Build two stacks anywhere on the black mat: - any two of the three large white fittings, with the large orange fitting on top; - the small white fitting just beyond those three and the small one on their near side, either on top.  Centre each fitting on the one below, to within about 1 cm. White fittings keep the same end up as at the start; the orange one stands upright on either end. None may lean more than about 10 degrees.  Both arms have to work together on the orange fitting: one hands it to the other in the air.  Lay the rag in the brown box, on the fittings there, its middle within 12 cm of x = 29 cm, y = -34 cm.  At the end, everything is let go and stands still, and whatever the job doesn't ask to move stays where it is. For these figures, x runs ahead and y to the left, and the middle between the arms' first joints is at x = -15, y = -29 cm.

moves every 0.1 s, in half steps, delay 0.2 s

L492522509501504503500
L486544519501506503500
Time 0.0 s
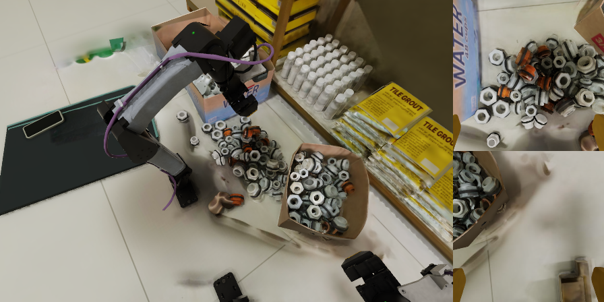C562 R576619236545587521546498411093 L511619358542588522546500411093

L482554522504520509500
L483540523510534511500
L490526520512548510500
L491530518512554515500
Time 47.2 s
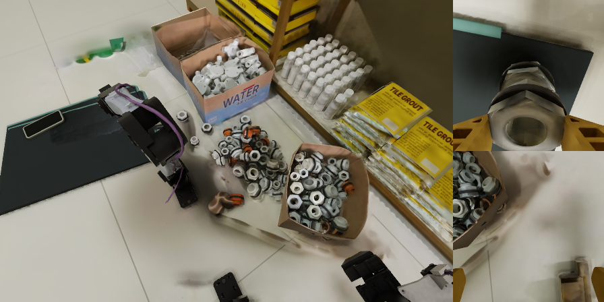C562 R576619236545587521546498411093 L418673354498600504552504415043

L499504502
hold
hold
hold
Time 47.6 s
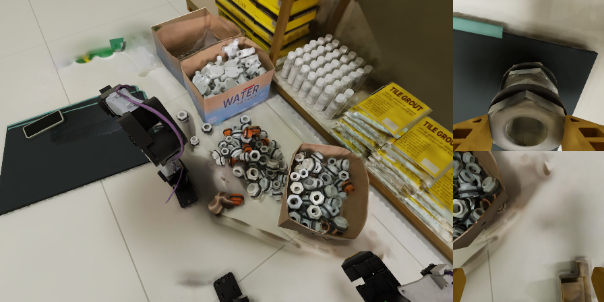C562 R576619236545587521546498411093 L417673355497600505552505415043

hold
L500502500499498497518
L500502500499498497518
L500502500500498500511
hold
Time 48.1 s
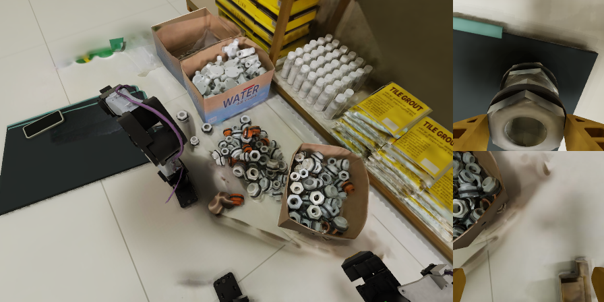C562 R576619236545587521546498411093 L417674355498600504552505415055

hold
hold
L502470501
L503442499
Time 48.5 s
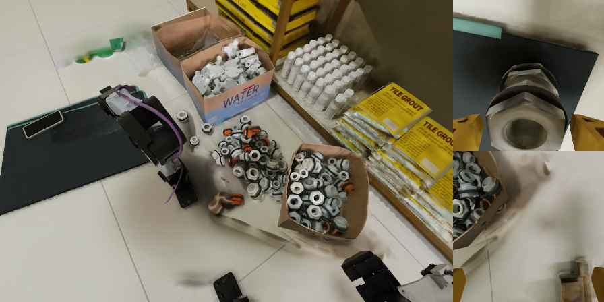C562 R576619236545587521546498411093 L417674355498600504552504415060

L516418501509490496500
L533406500516484493500
L563422497525474487500
L584438498529468480500
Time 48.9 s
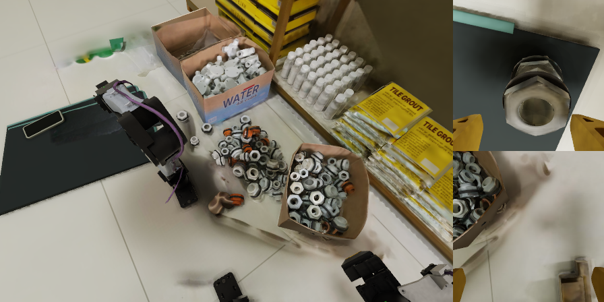C562 R576619236545587521546498411093 L416668356496600507554508416060

L598456505531464477500
L606472508533462474500
L612486509531460470500
L611488508529456469500
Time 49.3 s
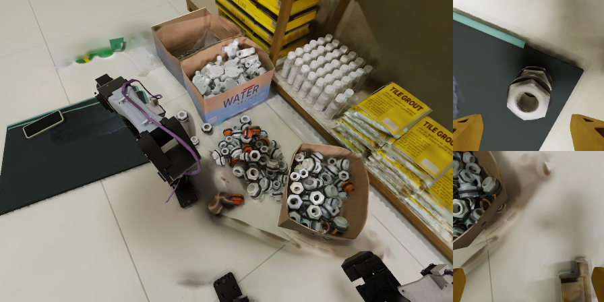C562 R576619236545587521546498411093 L425658356495597522566520427060

L609486512529454469495
L606486512529452469495
L602486515526448469492
L594486516524444470495
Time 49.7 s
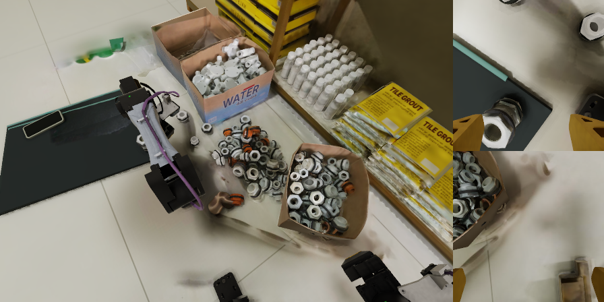C562 R576619236545587521546498411093 L441657357500593536579522442057

L555486518518448478500
L547484523519442481500
L551482528522438481500
L548482528524452484500
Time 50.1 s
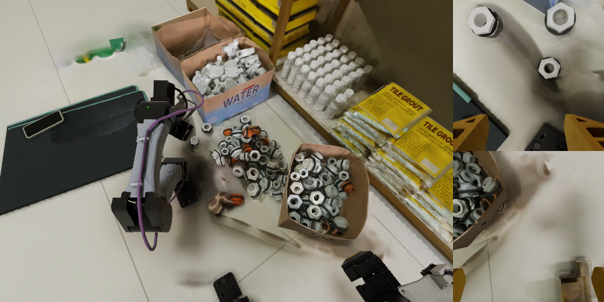C562 R576619236545587521546498411093 L457657356505590543588516456051

L548484533523444482495
L550488541521436482495
L552490537520450484495
L558492543521446482494
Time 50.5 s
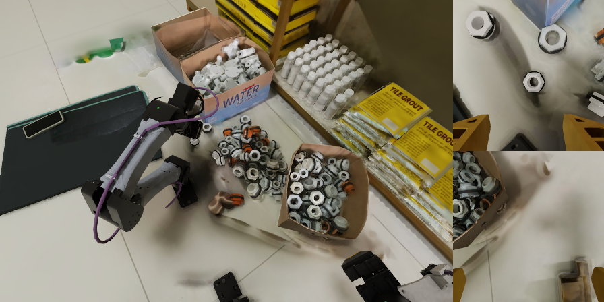C562 R576619236545587521546498411093 L467657357502588548595512473048

L561488550526442478495
L558486546524452480500
L567488552523452479500
L574486556522450476500
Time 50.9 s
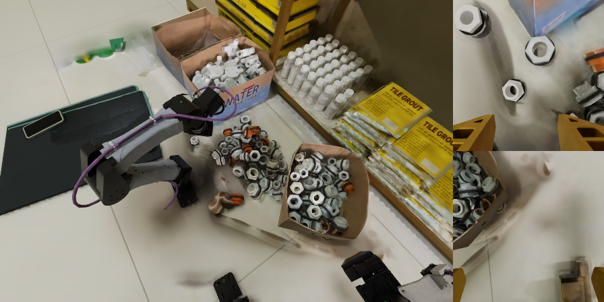C562 R576619236545587521546498411093 L476661360495588548599510492042

L573482553522458476500
L577488553519458477500
L578494552518456478500
L573492549516462482500
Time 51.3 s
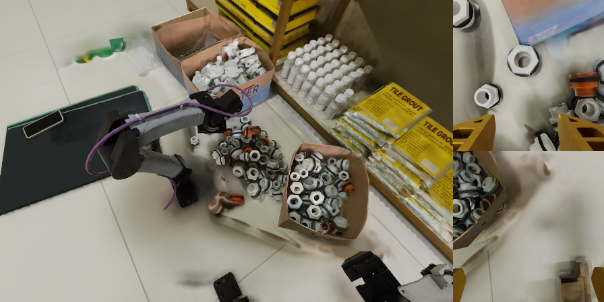C562 R576619236545587521546498411093 L485665364487587548599507513042

L576498548513460482500
L577500546511458483500
L569498541509464486500
L562510537506470490500
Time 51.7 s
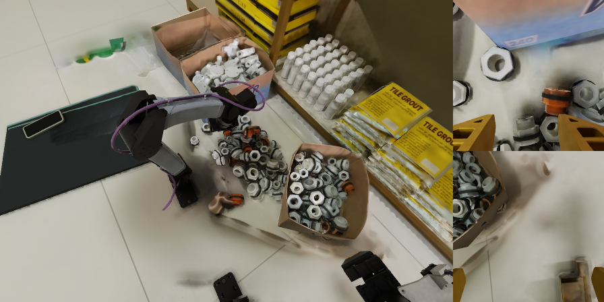C562 R576619236545587521546498411093 L495668370482587545595502532042

L555514532505476492500
L554518531504480493500
L548514525504486493500
L537512521506492494500
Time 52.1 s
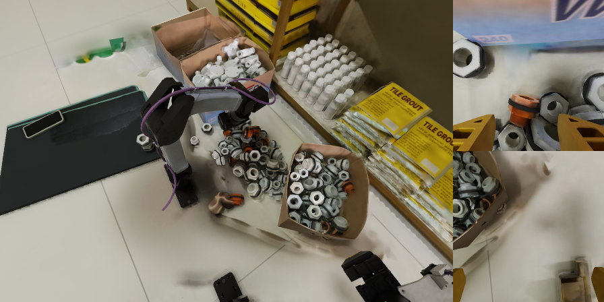C562 R576619236545587521546498411093 L504672375478588542588500547042

L528510515506496494500
L524512515506500494500
L520512513505500496500
L517514511
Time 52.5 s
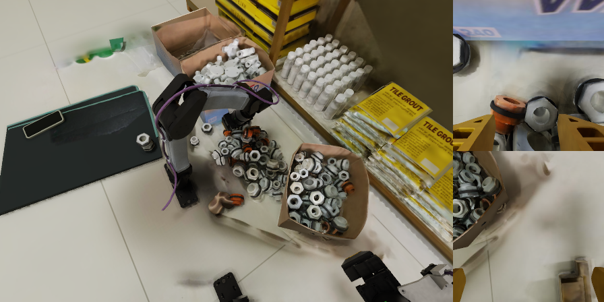C562 R576619236545587521546498411093 L507676378476588541586499551042

L514518509
L510520506
L508522505
L505516503
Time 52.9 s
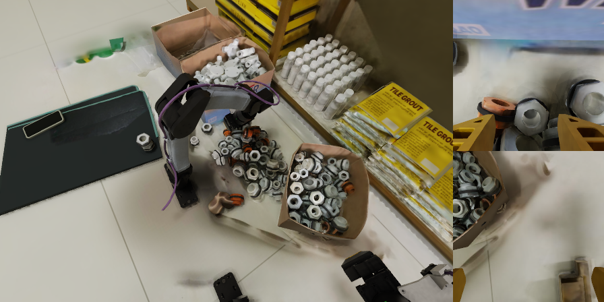C562 R576619236545587521546498411093 L509678379478588542586497552042

L505510503
L506506502
L504506500
L504506500
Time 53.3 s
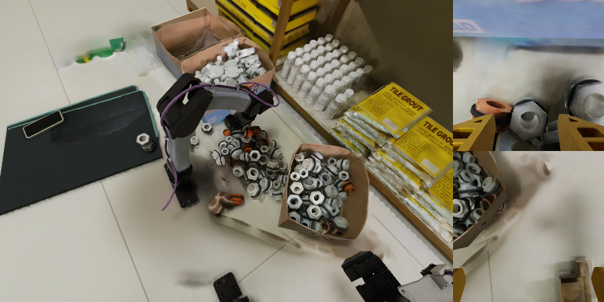C562 R576619236545587521546498411093 L509680380478588543586496552042

L503504499
L503506499
L503504499
L503504499
L503504499
L503504499
L503504499
L502504501
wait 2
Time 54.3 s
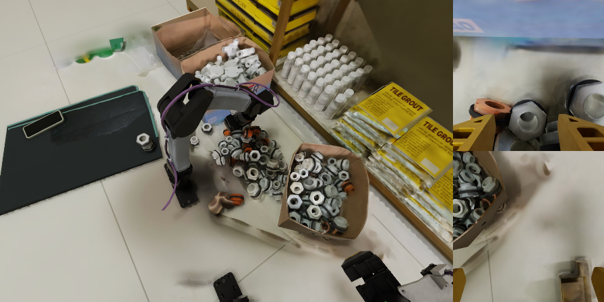C562 R576619236545587521546498411093 L509680380478588543586496552042

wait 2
L500508504
L498514506
L498518506
L498520506
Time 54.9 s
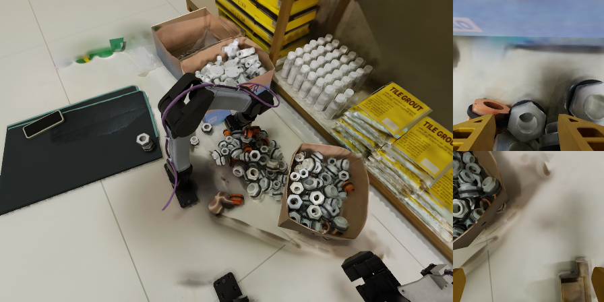C562 R576619236545587521546498411093 L510681380478588543586496552042

L497518508
L497514508
L495512508500502500500
L495512508
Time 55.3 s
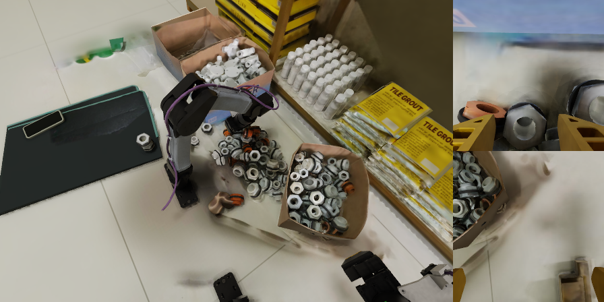C562 R576619236545587521546498411093 L510684380478588543586496552041

L493510507
L494506506
L494504506
L493502503
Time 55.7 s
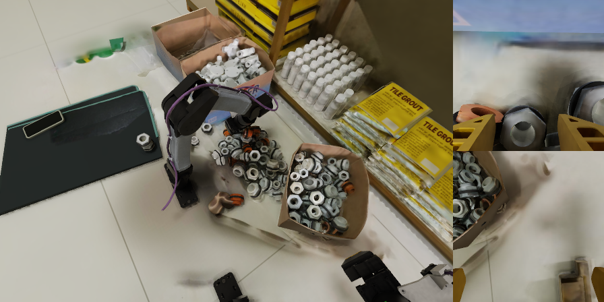C562 R576619236545587521546498411093 L510685381479588543586496551041

L493502503
L493502503
L492502502
L493502503
L493502503
L492502502
L493502503
L493502503
L493502503
L493502503
L493502503
L493502503
L494502501
